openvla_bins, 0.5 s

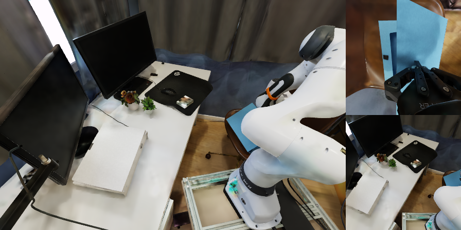R 613 48 1072, 8 69 72, -96 24 -11, 0. Camera 733, 0 -68 -73

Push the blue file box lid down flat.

170 155 173 127 128 128 0
